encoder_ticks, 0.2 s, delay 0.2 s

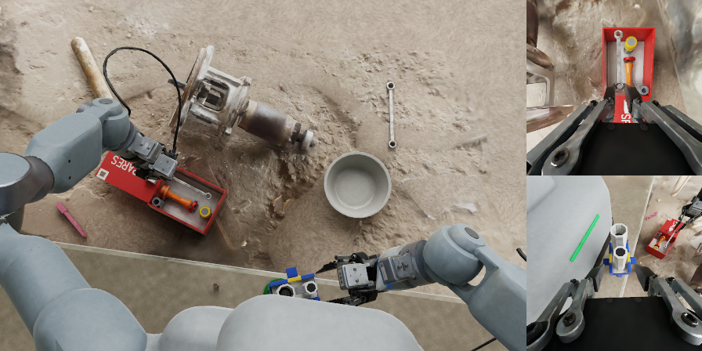R joints -59 28 -17 120 2 -10 -57, 150 -68 341, -24 63 -74, 94 33 -2, 57. L joints 13 -43 72 -55 -7 -18 42, 372 310 116, -11 -32 -94, -95 33 0, 15. Camera 100 44 1551, 21 3 -98, 14 -99 0
1371,2366,1857,3412,2069,1940,1400,57,2201,1554,2863,1417,1971,1838,2529,15

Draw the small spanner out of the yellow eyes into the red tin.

1438,2405,1823,3566,1983,1711,1346,57,2202,1553,2863,1419,1970,1836,2529,0
